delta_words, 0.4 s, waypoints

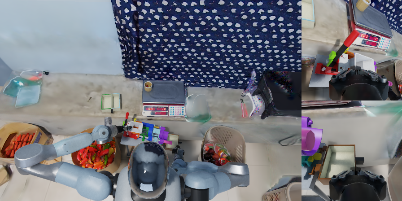R 218 1435 450, 11 71 70, 99 0 -16, 3. L -139 1200 511, 50 74 45, 85 -50 -12, 3. Camera 1334, 0 85 52, 100 0 0

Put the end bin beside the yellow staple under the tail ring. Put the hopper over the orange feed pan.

R right 0 close 3 L right 5 down 1 near 1 tipaway 0 close 3
